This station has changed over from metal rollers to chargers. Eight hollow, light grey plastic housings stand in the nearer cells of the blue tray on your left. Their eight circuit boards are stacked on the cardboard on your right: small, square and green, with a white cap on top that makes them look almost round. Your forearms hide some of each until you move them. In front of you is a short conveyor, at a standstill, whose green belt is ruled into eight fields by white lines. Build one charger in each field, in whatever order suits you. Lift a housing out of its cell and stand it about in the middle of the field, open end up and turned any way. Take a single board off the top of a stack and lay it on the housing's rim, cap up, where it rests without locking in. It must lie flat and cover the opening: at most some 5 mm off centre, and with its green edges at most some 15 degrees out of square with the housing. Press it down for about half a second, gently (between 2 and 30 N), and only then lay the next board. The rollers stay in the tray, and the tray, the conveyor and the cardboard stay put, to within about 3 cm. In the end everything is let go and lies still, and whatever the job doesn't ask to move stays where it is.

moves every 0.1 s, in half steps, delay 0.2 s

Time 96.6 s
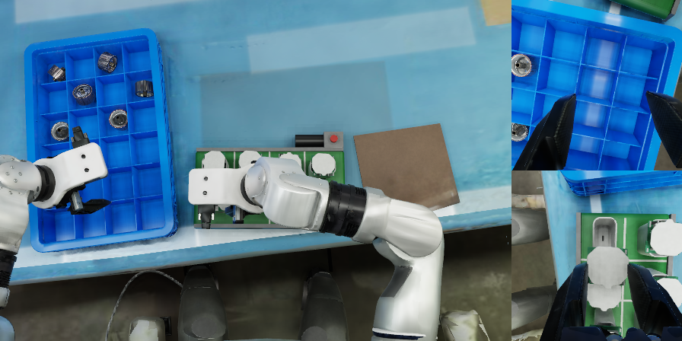C579 R482690273459591498498502600033e539641257 L435684279539591517536502407060e419636227

R480522504
R489524503500502500490
R497518503
R500510500500500497504
R501506499
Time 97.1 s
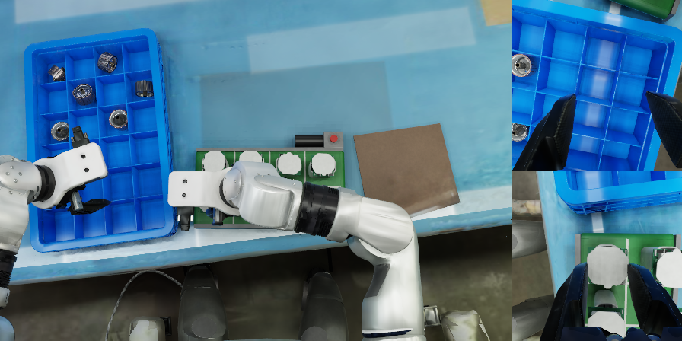C579 R475694273459591498499502600033e532644257 L435684279539591517536502407060e419636227

R503504497499500499490
R504504498
R504502498
R501502499500500500504
hold
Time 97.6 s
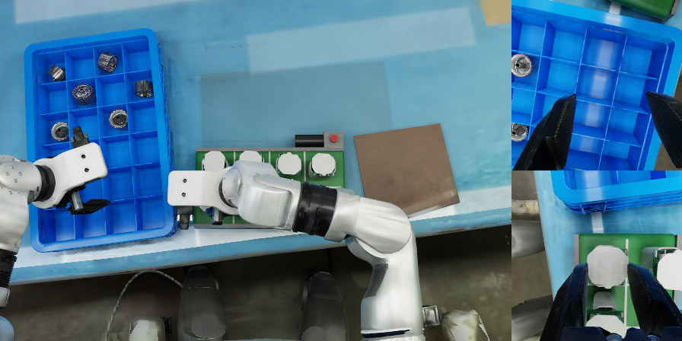C579 R475694273459591498499502600033e532644257 L435684279539591517536502407060e419636227

R501502499499500499490
hold
R501502499500500500504
R499500499500500500514
R499502499500500500513
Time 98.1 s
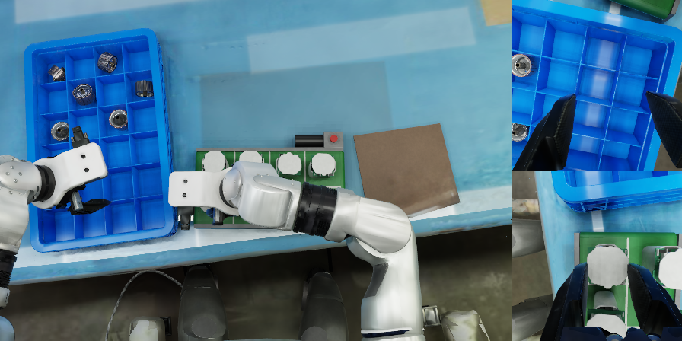C579 R476695273460591498499502600033e532644257 L435684279539591517536502407060e419636227

R500494500500500500509
R499484501
R499482501
R499482499
R500490500500500500467
